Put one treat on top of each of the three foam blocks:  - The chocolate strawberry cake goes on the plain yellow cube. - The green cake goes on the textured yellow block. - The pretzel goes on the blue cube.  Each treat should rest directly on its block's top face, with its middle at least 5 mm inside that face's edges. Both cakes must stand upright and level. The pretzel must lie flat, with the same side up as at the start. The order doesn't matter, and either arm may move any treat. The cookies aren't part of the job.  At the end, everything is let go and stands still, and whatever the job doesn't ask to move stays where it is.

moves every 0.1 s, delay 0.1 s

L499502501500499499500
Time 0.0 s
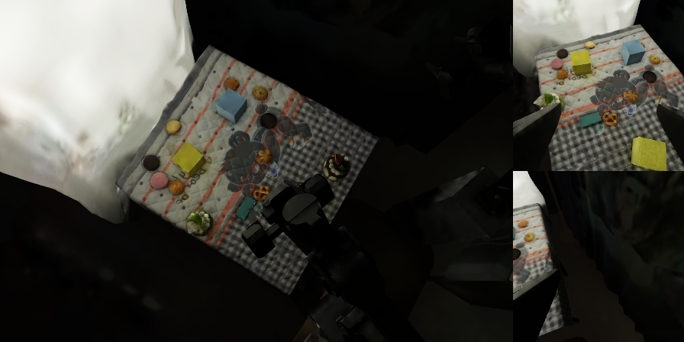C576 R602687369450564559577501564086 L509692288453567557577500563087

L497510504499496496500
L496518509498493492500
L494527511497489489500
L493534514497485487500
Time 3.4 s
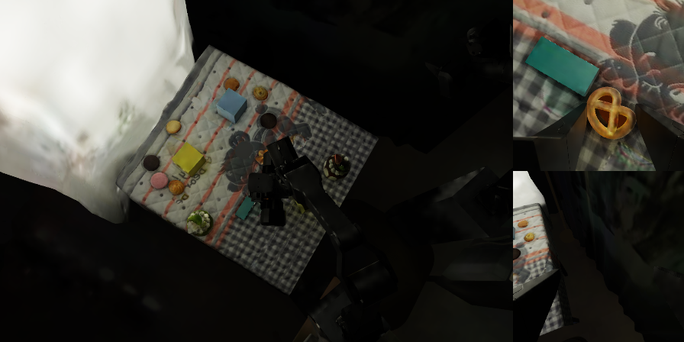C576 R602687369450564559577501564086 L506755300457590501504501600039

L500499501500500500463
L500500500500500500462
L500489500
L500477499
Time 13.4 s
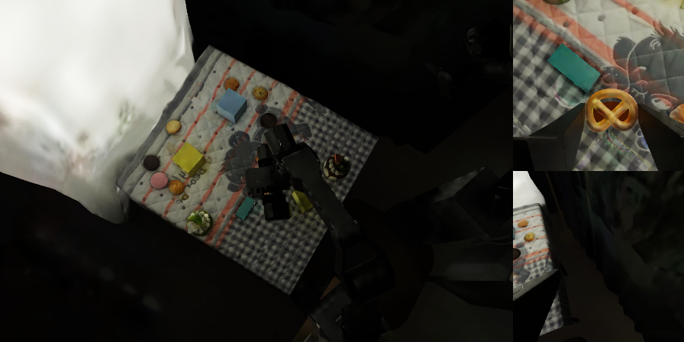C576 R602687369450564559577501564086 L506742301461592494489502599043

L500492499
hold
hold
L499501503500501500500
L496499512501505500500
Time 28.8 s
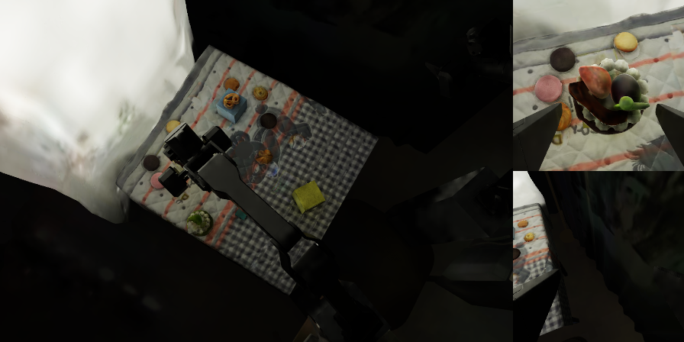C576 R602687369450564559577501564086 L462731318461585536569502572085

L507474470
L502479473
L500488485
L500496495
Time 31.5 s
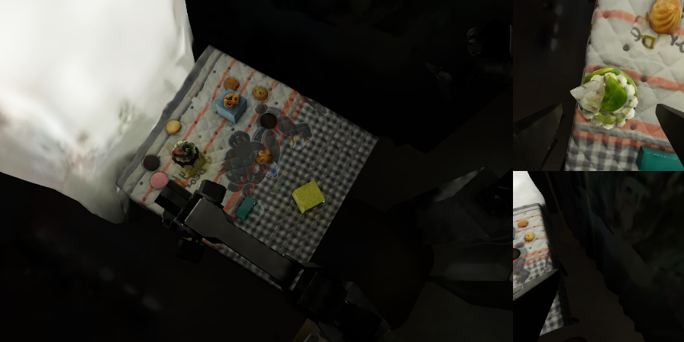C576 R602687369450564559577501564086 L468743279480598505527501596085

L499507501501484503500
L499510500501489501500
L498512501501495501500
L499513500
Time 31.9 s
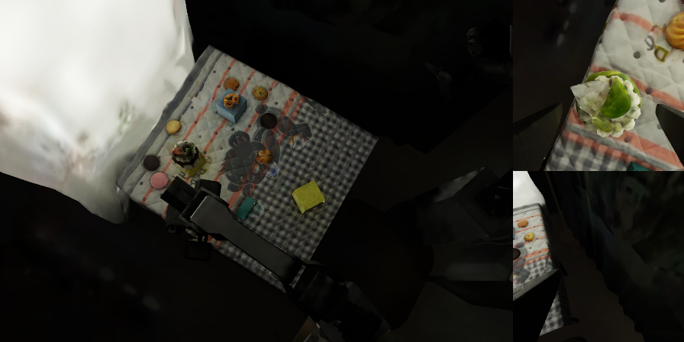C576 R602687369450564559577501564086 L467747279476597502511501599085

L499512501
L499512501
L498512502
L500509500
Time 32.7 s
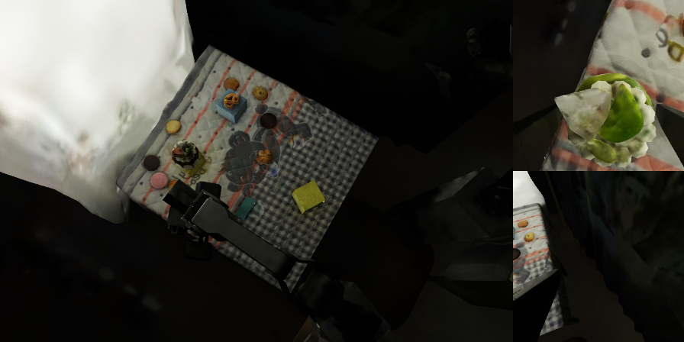C576 R602687369450564559577501564086 L467754280476597502511501599071

L500500500500500500460
L500500500500500500460
L500500500500500500460
L500500501500500500460
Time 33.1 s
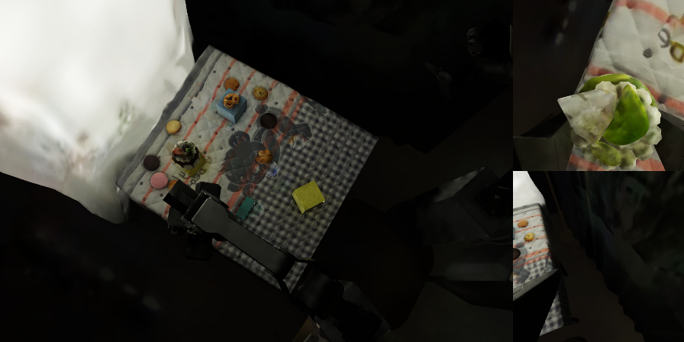C576 R602687369450564559577501564086 L467754280476597502511501599051

L500500500500500500460
L503492500
L506483501
L511480502
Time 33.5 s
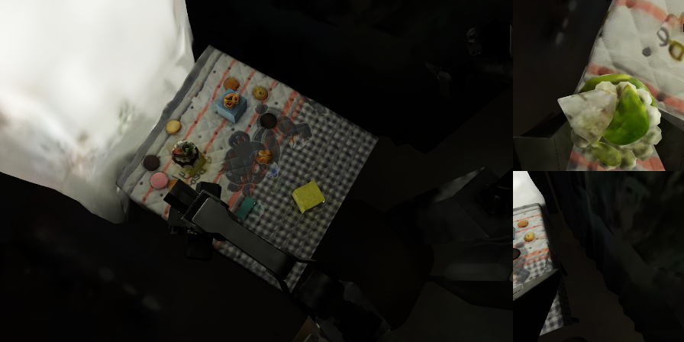C576 R602687369450564559577501564086 L468751280476597502511501599051

L514482502
L510491501
L503497500
hold
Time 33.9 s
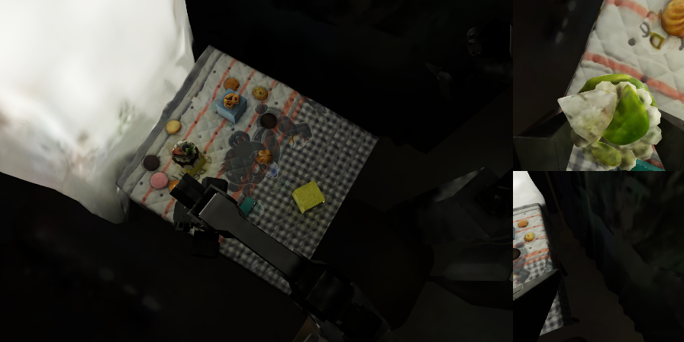C576 R602687369450564559577501564086 L471746281476597502511501599051

hold
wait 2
L508497505500503500490
L530490516500511500490
L559483527500521499490
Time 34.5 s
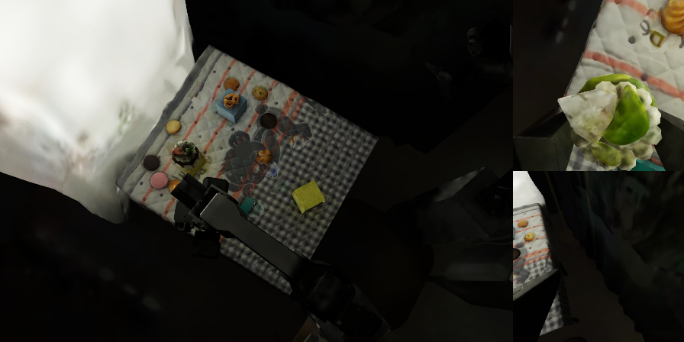C576 R602687369450564559577501564086 L476745283476597503516501599051

L583478531500529500490
L597478525499532500490
L599482513499533500490
L589488502500531500490
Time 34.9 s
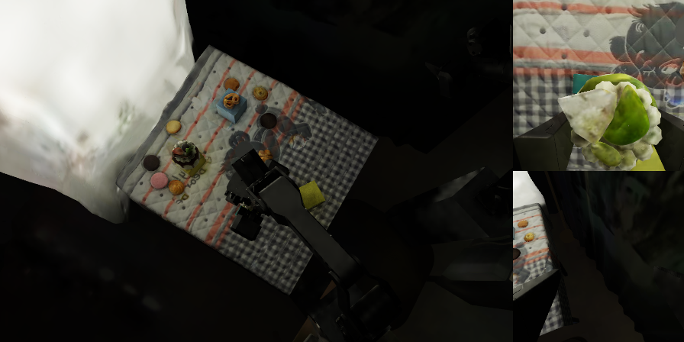C576 R602687369450564559577501564086 L506737293479597511551501586051

L569493494500526500490
L542496493500516500490
L517499496500506500490
L503500499
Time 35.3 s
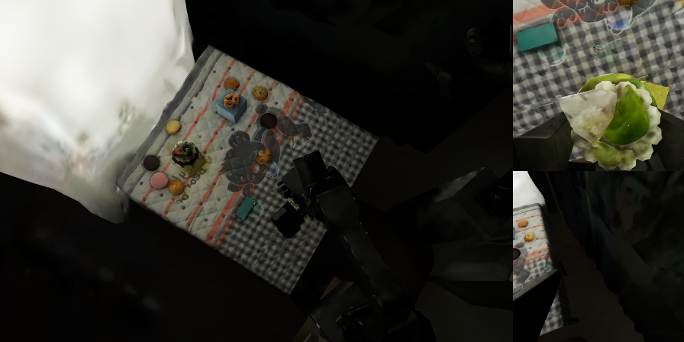C576 R602687369450564559577501564086 L530733292483597517575501566051

hold
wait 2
L503500503
L506501505
L506501505
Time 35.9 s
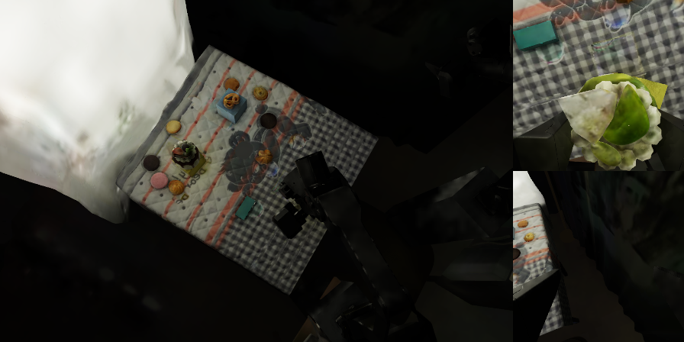C576 R602687369450564559577501564086 L531734293483597518575501567051

L505502504
L505502505
L505501505
L504501504
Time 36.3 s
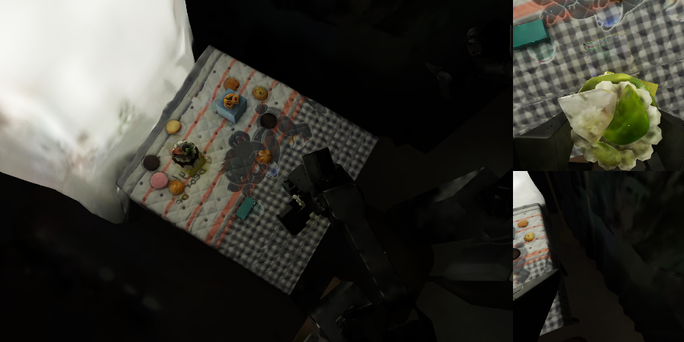C576 R602687369450564559577501564086 L534734295483597517575501567051

L503501504
L503502503
L503501503
L504501503
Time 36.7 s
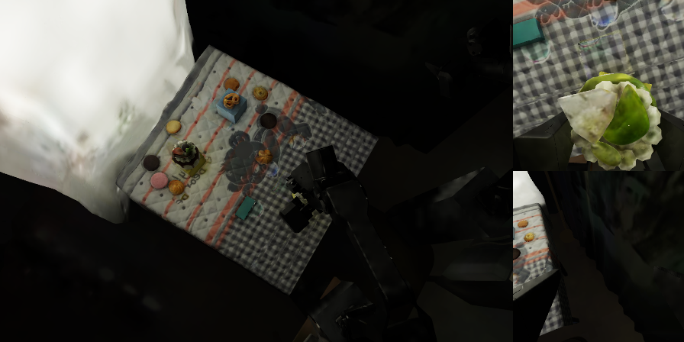C576 R602687369450564559577501564086 L535735296483597518575501567051

L503501503
L501501502
L501501502
L502503502
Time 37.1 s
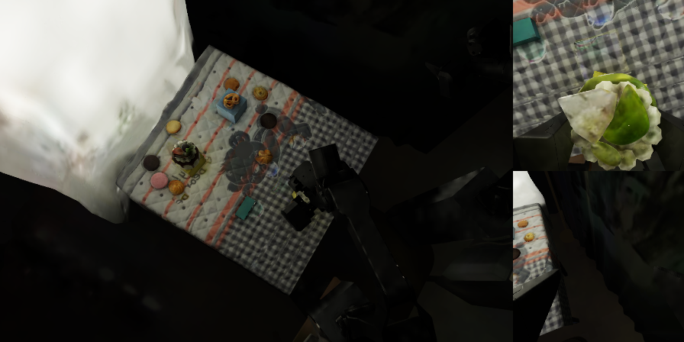C576 R602687369450564559577501564086 L536735297483597517575501567051

L503503503
L503503502
L502503502
L502503501
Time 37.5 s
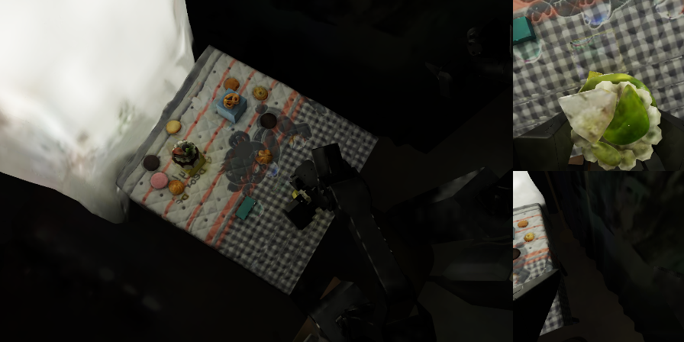C576 R602687369450564559577501564086 L537736297483597517575501567051

L500503501
L500504500
L500503500
hold
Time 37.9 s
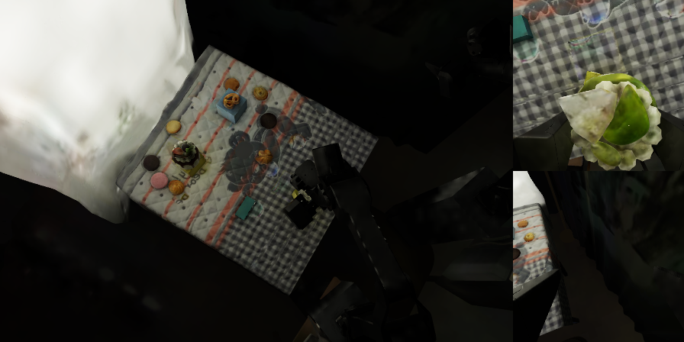C576 R602687369450564559577501564086 L537738298483597517575501567051

hold
hold
L500501500501500500537
L500501500501501500537
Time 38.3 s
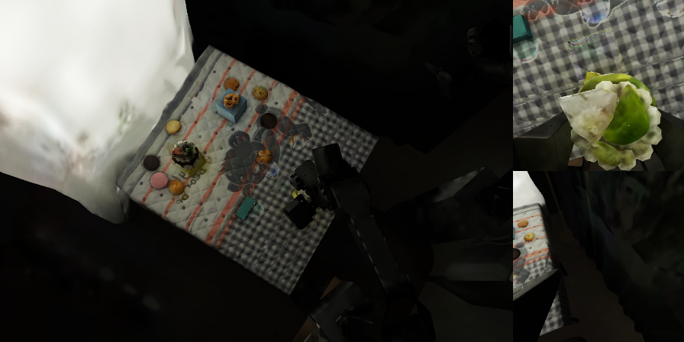C576 R602687369450564559577501564086 L537738298483597518575501567053

L502487496500501500533
L504472494500500499512
L507459493
L508455491
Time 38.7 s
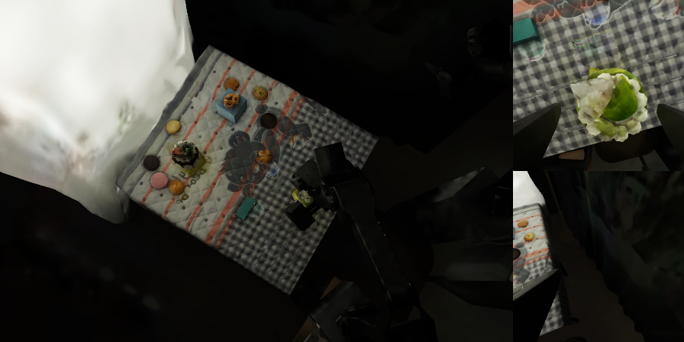C576 R602687369450564559577501564086 L538729296483597517575501566086

L507457492
L505463493
L502480497
L500494499
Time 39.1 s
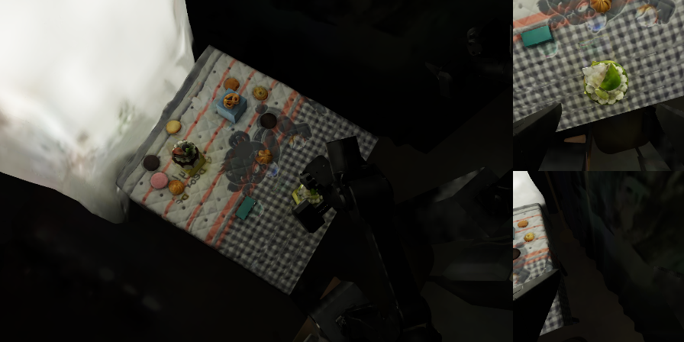C576 R602687369450564559577501564086 L540714294484597518575500566086

hold
hold
hold
hold
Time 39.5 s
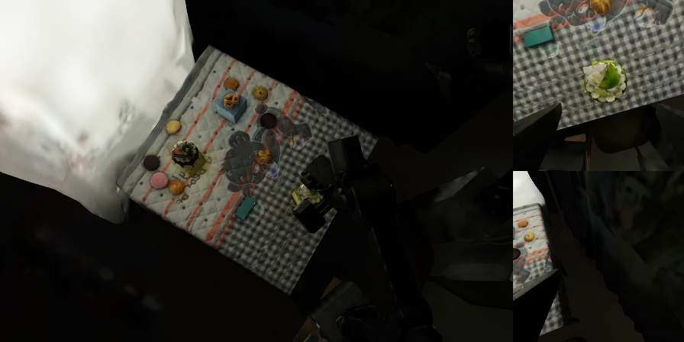C576 R602687369450564559577501564086 L540714294484597518575500566086

hold
hold
hold
hold
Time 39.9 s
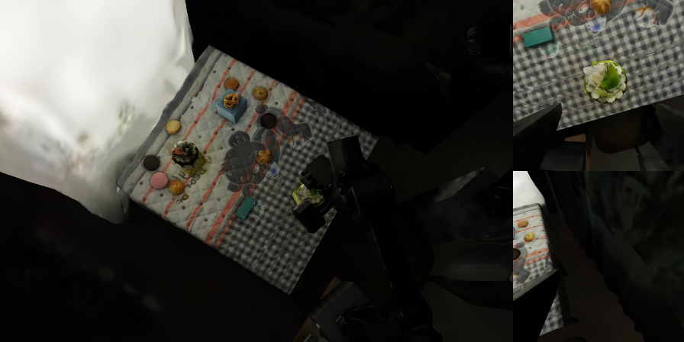C576 R602687369450564559577501564086 L540714294484597518575500566086

hold
hold
hold
hold
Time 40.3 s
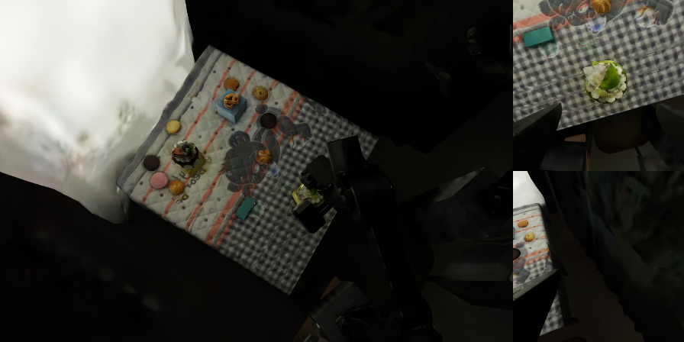C576 R602687369450564559577501564086 L540714294484597518575500566086

done
